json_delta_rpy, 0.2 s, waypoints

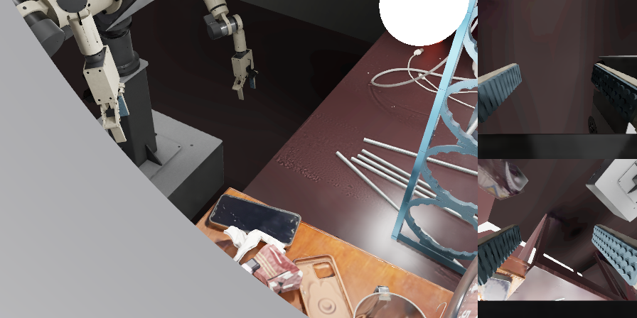R 461 -431 151, 12 8 -99, -60 80 0, 76. L 241 438 -404, 14 2 -99, -1 -100 -2, 76. Base. Camera 1148 -1039 916, -39 60 -70, 84 54 0

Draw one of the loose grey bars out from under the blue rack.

{"right": {"position": {"x": -0.1, "y": 0.0, "z": 0.0}, "rotation": {"roll": 0.0, "pitch": 0.1, "yaw": 0.0}}, "left": {"position": {"x": 0.1, "y": 0.1, "z": 0.1}}, "base": {"forward": 8.9, "left": 4.3, "turn_left": 0.1}}
